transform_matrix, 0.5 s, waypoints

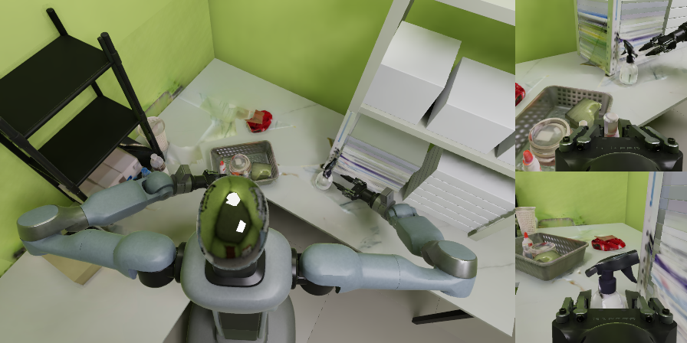R 459 -384 123, 66 67 -34, 71 -70 0, 49. L 404 67 178, 39 -79 -47, -90 -45 1, 20. Camera -179 -41 1287, 49 0 -87, 5 -100 2
right matrix: 0.243 0.710 0.661 0.459 0.241 -0.705 0.667 -0.384 0.939 -0.003 -0.343 0.123; gripper: 0.049
left matrix: 0.218 -0.895 0.389 0.404 -0.418 -0.446 -0.792 0.067 0.882 0.010 -0.471 0.178; gripper: 0.020

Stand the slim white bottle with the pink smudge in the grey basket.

right matrix: 0.244 0.709 0.662 0.459 0.241 -0.705 0.667 -0.384 0.939 -0.003 -0.343 0.123; gripper: 0.048
left matrix: 0.203 -0.903 0.378 0.473 -0.422 -0.429 -0.799 0.049 0.884 0.003 -0.468 0.175; gripper: 0.000
